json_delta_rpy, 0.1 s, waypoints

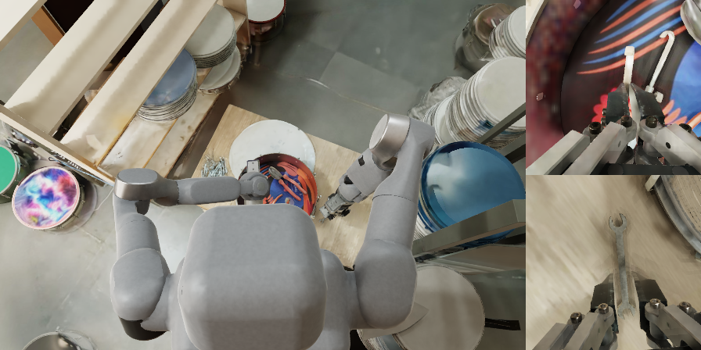R 317 -266 24, -6 8 -99, 80 60 0, 18. L 416 29 55, 29 2 -96, 3 -100 -1, 6. Camera -1 -15 1415, 33 1 -95, -2 -100 -2

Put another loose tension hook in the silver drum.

{"right": {"position": {"x": -0.6, "y": 1.8, "z": -10.5}, "rotation": {"roll": 0.2, "pitch": -0.1, "yaw": -0.1}, "grip": 0.21}, "left": {"position": {"x": -4.5, "y": 0.4, "z": -27.0}, "rotation": {"roll": -0.2, "pitch": 0.5, "yaw": 1.0}, "grip": 0.00}}
